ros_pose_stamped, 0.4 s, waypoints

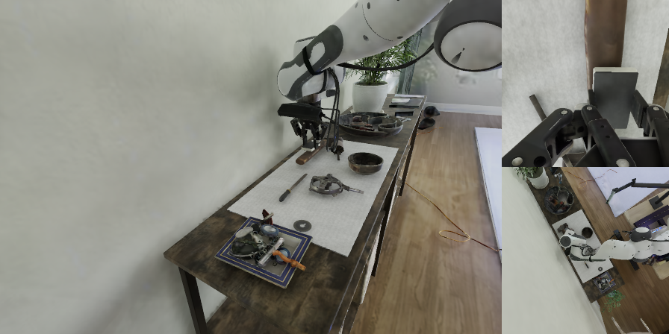R 680 -391 58, -1 -16 -99, 100 -10 0, 37. Camera 384 427 408, 50 -74 -45, -84 -53 -7
pose: {position: {x: 0.6798, y: -0.3912, z: 0.0579}, orientation: {x: 0.738, y: 0.670, z: -0.060, w: 0.056}}
gripper: {position: 0.0374}

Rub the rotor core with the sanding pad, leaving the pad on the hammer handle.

pose: {position: {x: 0.6725, y: -0.3910, z: 0.0575}, orientation: {x: 0.724, y: 0.685, z: -0.060, w: 0.053}}
gripper: {position: 0.0000}
